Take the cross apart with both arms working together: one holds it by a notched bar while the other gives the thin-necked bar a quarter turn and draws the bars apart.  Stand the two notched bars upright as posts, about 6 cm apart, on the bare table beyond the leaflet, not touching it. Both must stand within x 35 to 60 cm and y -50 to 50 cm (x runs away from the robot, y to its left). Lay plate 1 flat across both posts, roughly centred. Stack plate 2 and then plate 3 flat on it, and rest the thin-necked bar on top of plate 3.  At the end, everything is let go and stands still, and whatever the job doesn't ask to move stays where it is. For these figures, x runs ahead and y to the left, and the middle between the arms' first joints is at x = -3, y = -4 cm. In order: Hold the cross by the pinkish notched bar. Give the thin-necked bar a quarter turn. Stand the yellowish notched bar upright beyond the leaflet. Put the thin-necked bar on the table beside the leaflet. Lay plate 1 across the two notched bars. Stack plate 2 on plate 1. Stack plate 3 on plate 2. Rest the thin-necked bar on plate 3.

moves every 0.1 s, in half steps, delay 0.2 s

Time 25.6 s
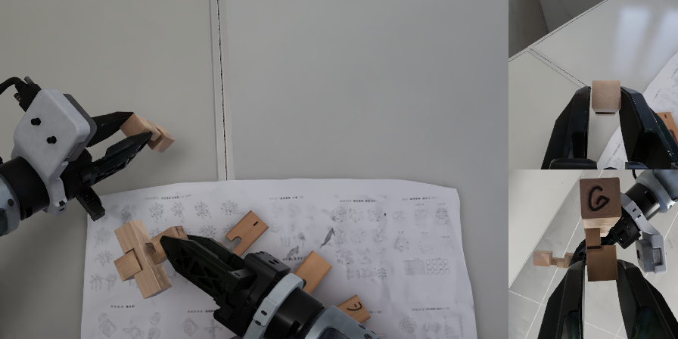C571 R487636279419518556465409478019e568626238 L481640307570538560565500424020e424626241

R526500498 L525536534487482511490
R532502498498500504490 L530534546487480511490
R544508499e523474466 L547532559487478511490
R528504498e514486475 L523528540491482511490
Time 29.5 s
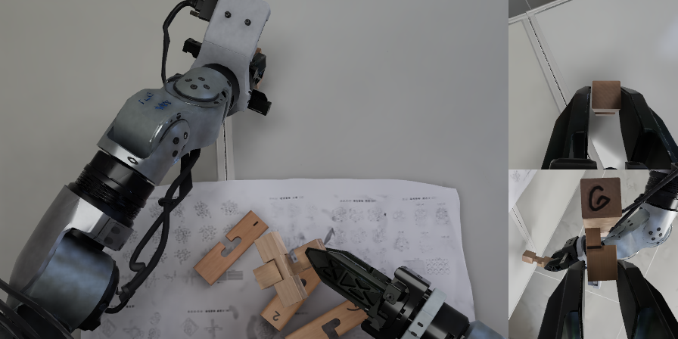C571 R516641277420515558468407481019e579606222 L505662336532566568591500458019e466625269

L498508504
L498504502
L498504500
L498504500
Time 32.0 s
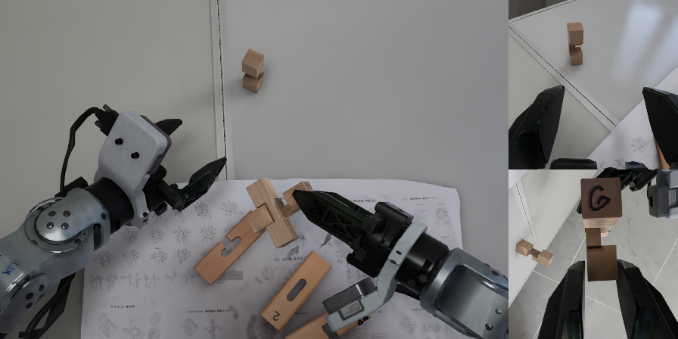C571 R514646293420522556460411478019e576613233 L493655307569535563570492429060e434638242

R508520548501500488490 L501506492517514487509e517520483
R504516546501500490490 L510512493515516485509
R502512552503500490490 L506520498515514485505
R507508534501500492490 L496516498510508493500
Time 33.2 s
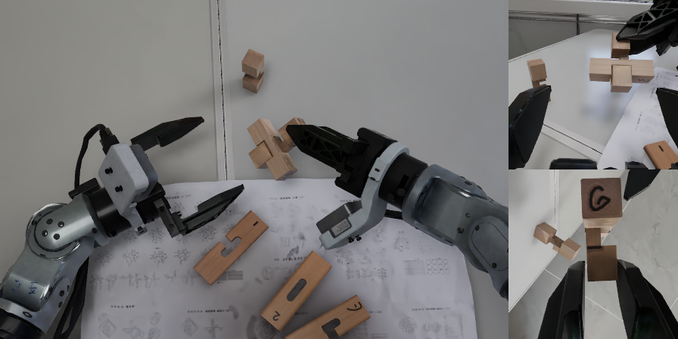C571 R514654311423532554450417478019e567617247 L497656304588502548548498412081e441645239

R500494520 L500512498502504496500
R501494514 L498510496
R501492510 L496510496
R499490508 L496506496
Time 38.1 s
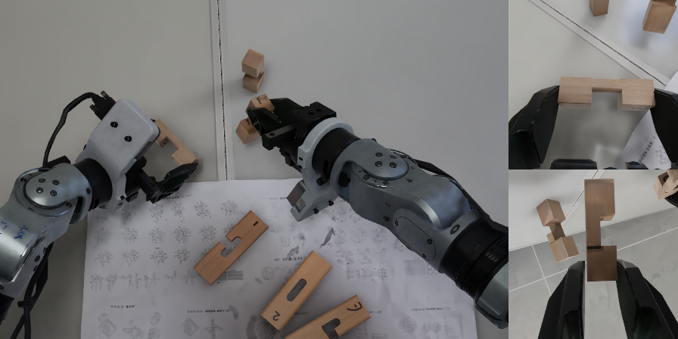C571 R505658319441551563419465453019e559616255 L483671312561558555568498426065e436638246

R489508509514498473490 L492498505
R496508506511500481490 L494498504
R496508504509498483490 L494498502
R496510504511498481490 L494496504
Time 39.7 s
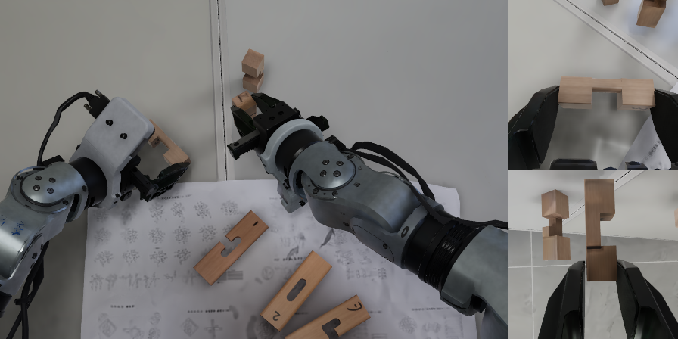C571 R501660321453555569416496446019e553616259 L481672313558560555569499428065e436638247

R500516500500500496490 L498512498
R500520498 L498518498
R500522498 L498520498
R500516498 L500514500
R500510498e494492504 L498508500500500504490
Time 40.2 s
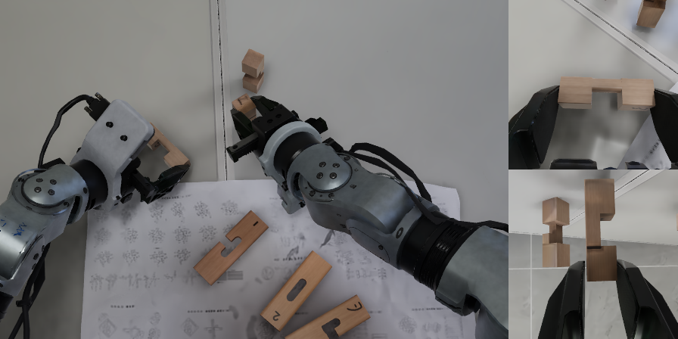C571 R501662321454556569416498446019e552616259 L481673312558560555570498429065e436638246

R498504498e496490506 L502506498
R500504498 L500504498
R502506498496502500515 L502502498500500502514
R500502498498500500515 L502502498500500502512
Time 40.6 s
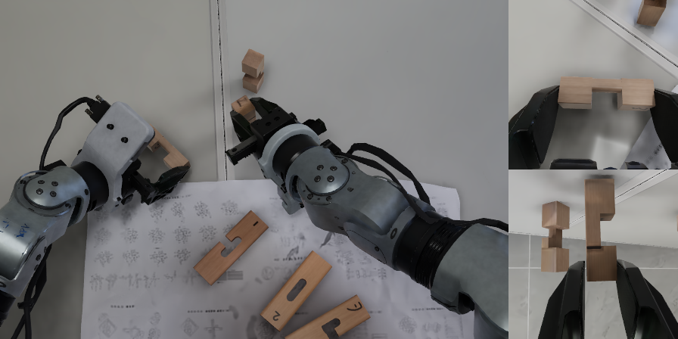C571 R501663321454556569416500445019e552616260 L480675312558561555570498429065e437638246

R500502498498500500513 L502502500500500502510
hold
hold
hold
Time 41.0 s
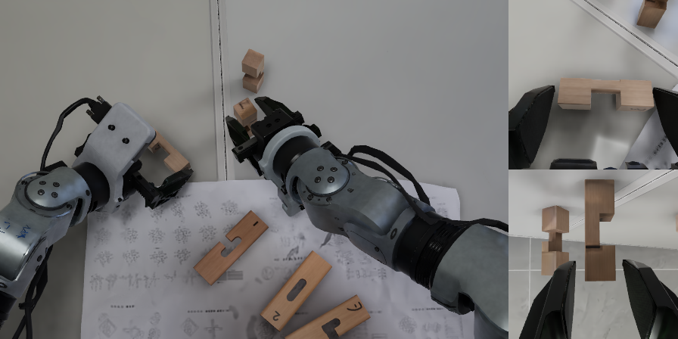C571 R501664321455557569416499445033e552616260 L481675312557561555570498429075e437638246

hold
R515484481 L500476500
R529468462 L500452500
R540462451498496500500 L511448483500498498500
R540466449494490500500 L519460466500494498500
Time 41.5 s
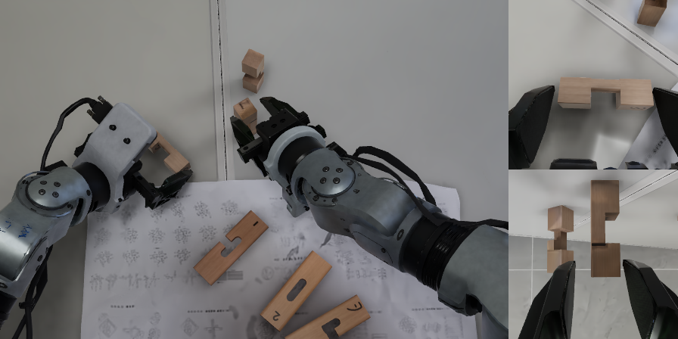C571 R504662320456556570416500446033e554614259 L480674312556562555570499429075e436638246

R549468454494488498500 L525470454498492498500
R527480466496490500500 L519478466
R530484472494488498500 L521488462500494498487
R544484473494486496500 L524502452500492498487
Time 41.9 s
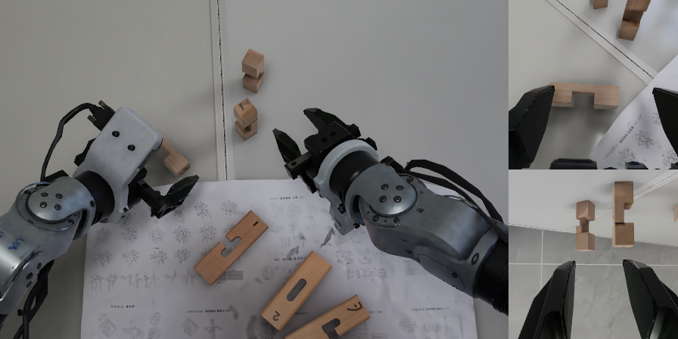C571 R515656314456558568416501445033e565607253 L483667307554562557573499431075e435639244

R568478473494488494500 L531506439500490498492
R540488475494488496500 L521500458500492500500
R542488477494488496500 L521500458500494500487
R550486476496488494500 L524504452498492500487
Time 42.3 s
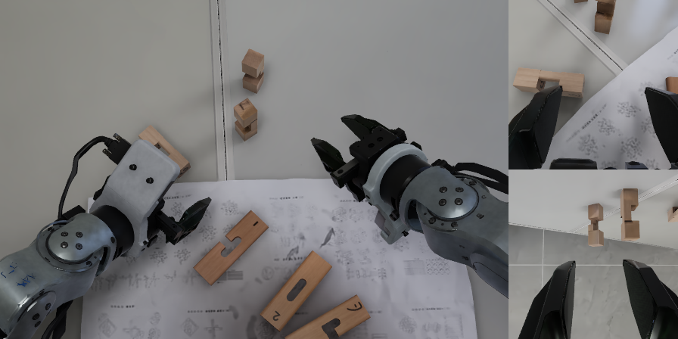C571 R524652310453561564419499441033e571601247 L488667299552561560576499435063e438643239

R564482477496490494500 L530508444498492500493e533530459
R549488480496490494500 L524506452
R525496488487504507500 L517506461500494502500
R512502495481516516500 L515506465
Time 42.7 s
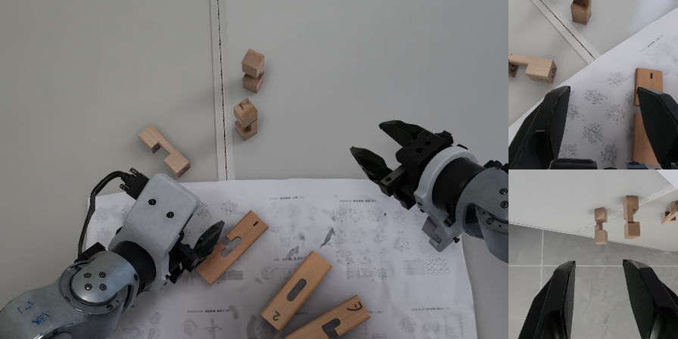C571 R533648306450563559423499436033e574597242 L492667292549561562579498439051e442647234

R506504498480524522500 L519506464498496500500
R504500500484522521500 L516506471
R504502500485520517500 L514506473498498500500
R504504500487516513500 L512506477
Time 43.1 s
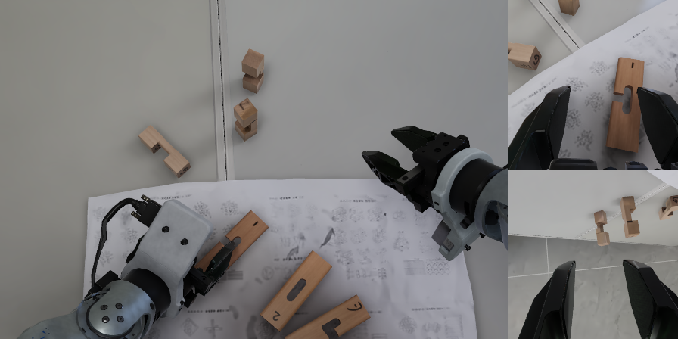C571 R535648305449564557419487442033e574596240 L494668287546562564582499442051e445649229

R506504500489514511500 L512504477
R504504500489512511500 L512504479500500500500
R504504498489512511500 L510506479
R504504500489512511500 L513504481498498498500
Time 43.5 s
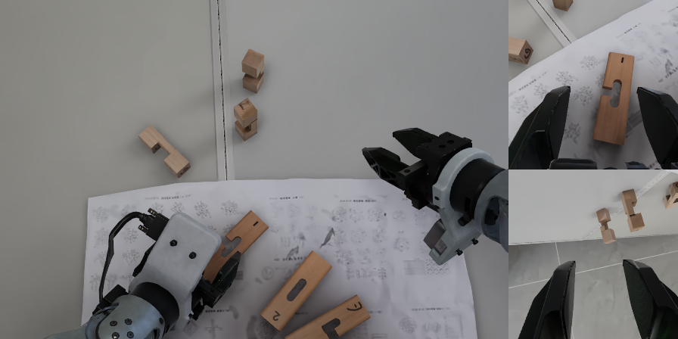C571 R535648305449564557416477451033e574596240 L496668284545562565583500443051e446650227

R504504498471538534500 L511502485
R506504500450562556500 L509502487e492498501
R502502498435578573500 L505504490e486494503
R502500500432580577500 L509502487
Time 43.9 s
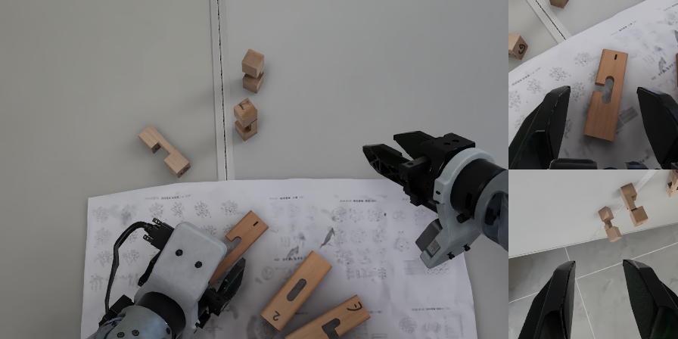C571 R535649305449564557414461467033e574596240 L496668283543561566584500445051e447650226

R498500498432580579500 L509504489
R498500498434582579500 L507504489
R498498500434582579500 L507504491
R496498500434582581500 L504504494
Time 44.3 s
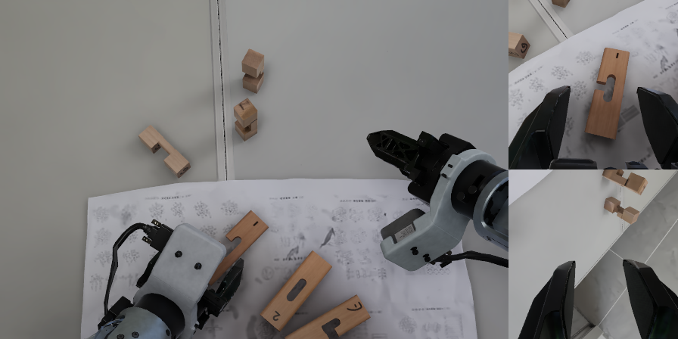C571 R536649305449565557438427528033e575597240 L496668282543562566584501445051e446650226

R496498498434582581500
R498500498432582579500
R498500496432582579500
R500500496432582579500
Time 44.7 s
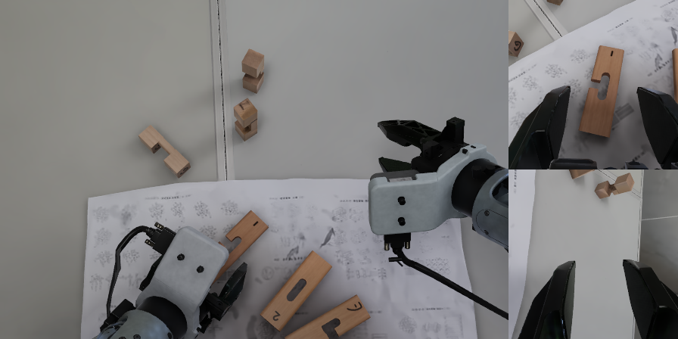C571 R535649305449563558500433574033e575599239 L497669281544562565583499445051e446649226

R496502494432580579500 Le489496509
R496502496432580579500 Le489494509
R496502496456552554500
R502500498478526526500e502512498 L502496502
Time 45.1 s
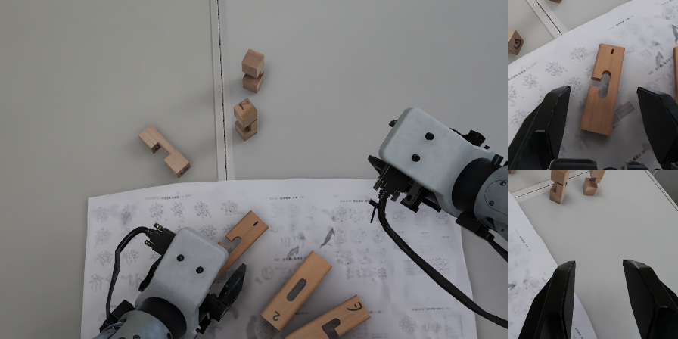C571 R534648305448563558561479577033e575599239 L497669281544562565583499444051e445649226

R502498500494508506500
R502496504
R500494504
hold
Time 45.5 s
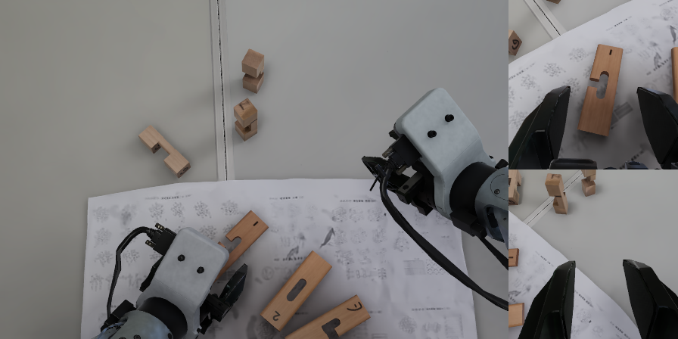C571 R534649304448563557575501566033e575600239 L497669281544562565583499444051e444649227

hold
hold
hold
hold
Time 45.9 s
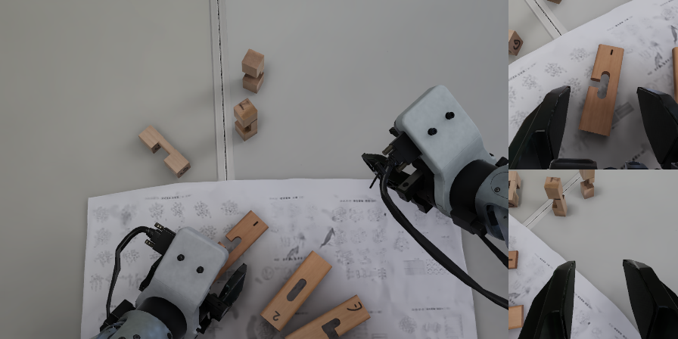C571 R534648304448563558575501566033e575600239 L497669281544562565583499444051e444649227

L500506500500508500492
L500512502500516500492
L500522502500526500492
L502530504502532500500
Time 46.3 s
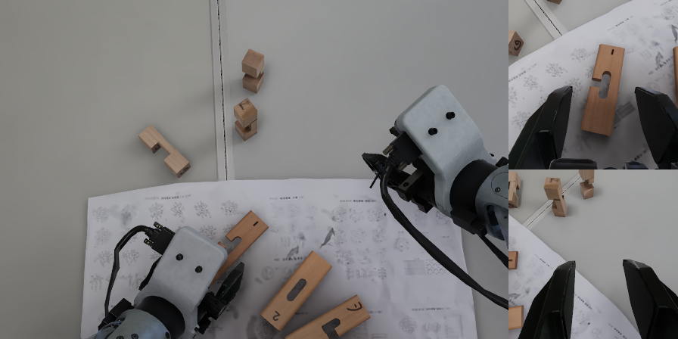C571 R534648304448563558575501566033e575600239 L497669281545562565583499444048e444649227

L502530504502524500500
L504526504502512500500
L502516502
L498510502
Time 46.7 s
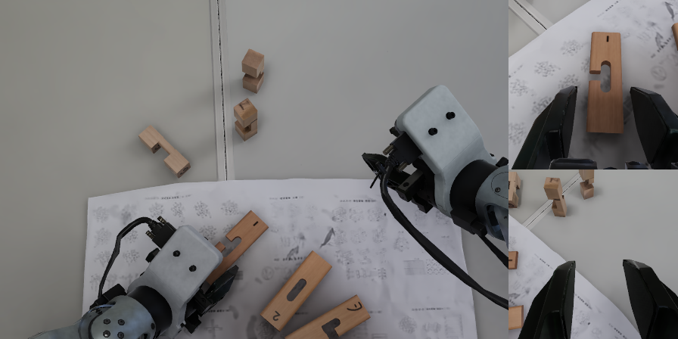C571 R534648304448563558575501566033e575600239 L497674281555562556572499430040e437644230

L498506500
L498504500
L496504500500500500460
L496504500500500500460
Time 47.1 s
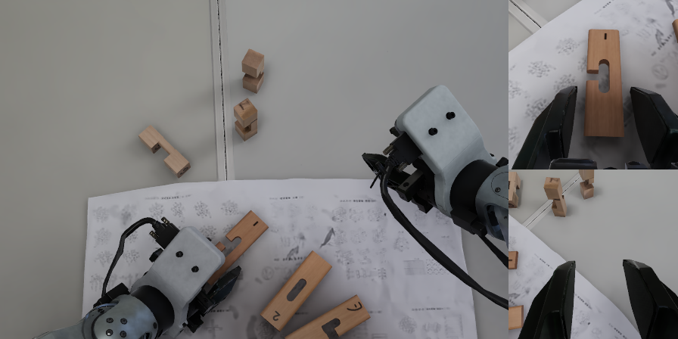C571 R534648304448563558575501566033e575600239 L497675281556562555571499430040e436644229

L496502500500500500473
L496502502500500502473
L496502500500500502473
L496474500500492502490
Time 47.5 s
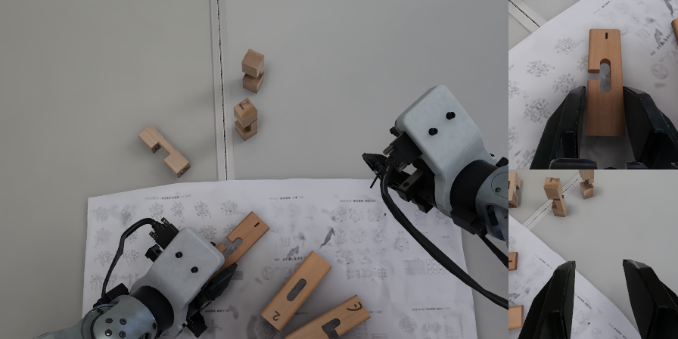C571 R534648304448563558575501566033e575600239 L497676281556562555571499429028e437645229

L496446502500484502490
L503414510500472498490
L502398520500466498490
L497424540498464500490
L490456555498468504490
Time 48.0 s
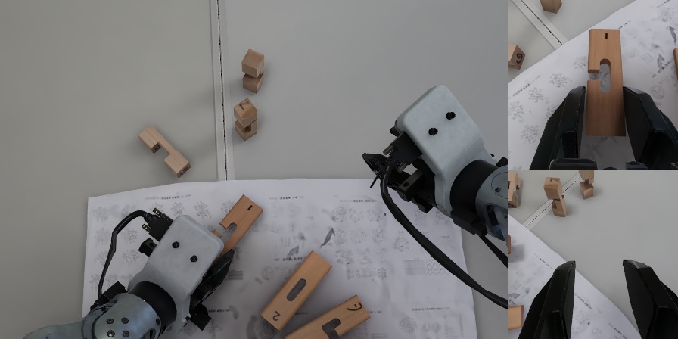C571 R534648304448563558575501566033e575600239 L497665284548561563580499440028e443647232

L486488549497474508490e526490548
L494494555496476502490e504484546
L503496560496476498490
L511494563498476494490
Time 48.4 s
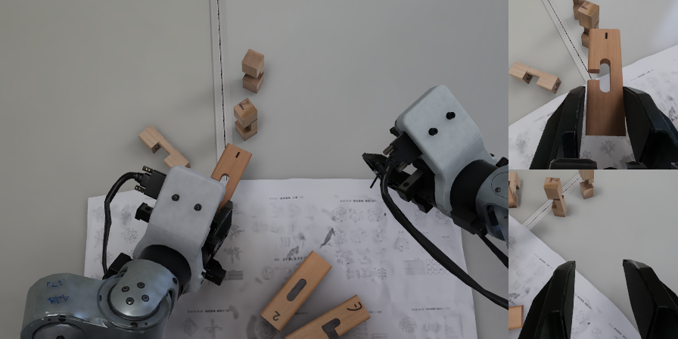C571 R534648304448563558575501566033e575600239 L495657294532561572591502458028e459650240

L503498544498482498490
L503498536500486500490e498486526
L507494534500488498490e496486526
L509492535502488498490
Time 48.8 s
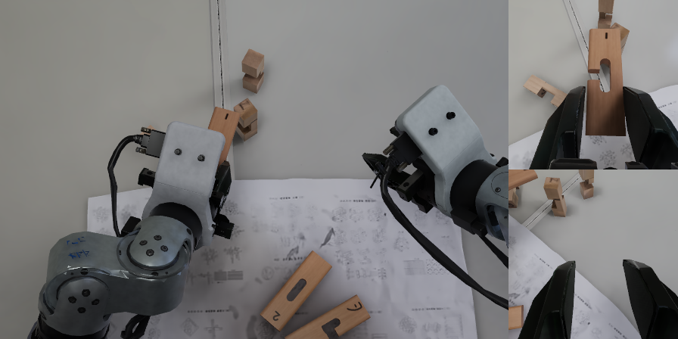C571 R534648304448563558575501566033e575600239 L495656304522562575596501471028e460647246

L512494527500492496490
L508494523502494498490
L508494519502494498490
L509492517
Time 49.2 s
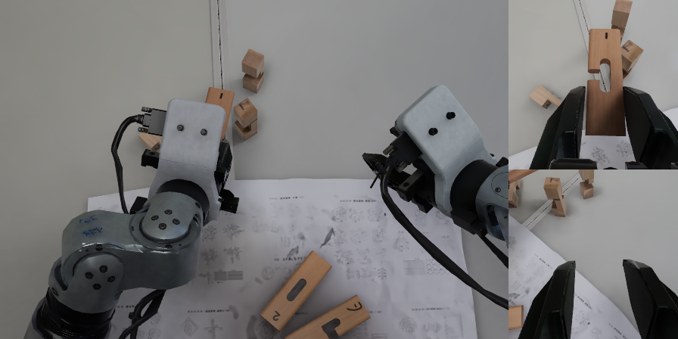C571 R534648304448563558575501566033e575600239 L494656310516562577598501479028e460646250

L509490517502496498490
L509490515
L509492515502496498490
L509490513
